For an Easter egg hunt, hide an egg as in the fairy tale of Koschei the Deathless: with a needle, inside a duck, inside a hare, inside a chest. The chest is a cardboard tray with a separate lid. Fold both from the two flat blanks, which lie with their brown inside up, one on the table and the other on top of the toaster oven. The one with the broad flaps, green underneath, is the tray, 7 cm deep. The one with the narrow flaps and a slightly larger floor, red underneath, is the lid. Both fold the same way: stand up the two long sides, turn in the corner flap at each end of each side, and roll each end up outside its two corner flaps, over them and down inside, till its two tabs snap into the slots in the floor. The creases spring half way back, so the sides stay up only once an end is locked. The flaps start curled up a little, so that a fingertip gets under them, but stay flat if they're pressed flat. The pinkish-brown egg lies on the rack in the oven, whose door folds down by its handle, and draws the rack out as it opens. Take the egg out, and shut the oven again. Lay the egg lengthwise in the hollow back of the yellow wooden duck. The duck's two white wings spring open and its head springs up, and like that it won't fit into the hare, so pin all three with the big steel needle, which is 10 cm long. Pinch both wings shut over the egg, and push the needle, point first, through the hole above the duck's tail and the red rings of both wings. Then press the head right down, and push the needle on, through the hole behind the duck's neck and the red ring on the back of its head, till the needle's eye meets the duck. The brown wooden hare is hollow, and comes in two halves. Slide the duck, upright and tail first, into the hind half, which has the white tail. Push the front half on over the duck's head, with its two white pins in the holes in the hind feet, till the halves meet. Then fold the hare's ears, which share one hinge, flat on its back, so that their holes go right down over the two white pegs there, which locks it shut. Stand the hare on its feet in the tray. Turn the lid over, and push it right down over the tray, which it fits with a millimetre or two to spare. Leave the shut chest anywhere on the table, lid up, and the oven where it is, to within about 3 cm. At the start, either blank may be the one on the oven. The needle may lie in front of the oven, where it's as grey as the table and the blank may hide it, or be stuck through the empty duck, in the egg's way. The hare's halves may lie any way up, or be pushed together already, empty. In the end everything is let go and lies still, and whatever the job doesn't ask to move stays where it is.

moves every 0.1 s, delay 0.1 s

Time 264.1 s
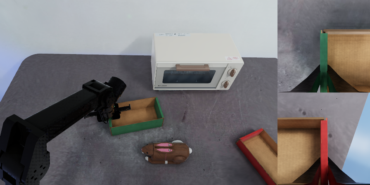C552 R639682280546587519538501407008 L475674352495597526598500520008

L499505501
L499505501
L499505501
L499504501
L499505501
L499505501
L499504501
L499504501
L499504501
L499504501
L499504501
L499504501
L499504501
L499504501500501501524
L499504501500501501524
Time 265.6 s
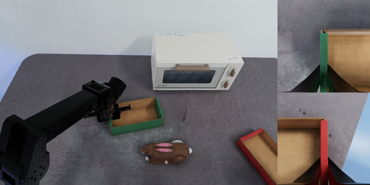C552 R639682280546587519538501407008 L475675352495596526598500520011

L498502500500501501517
L499495501
L499495501
L499497501
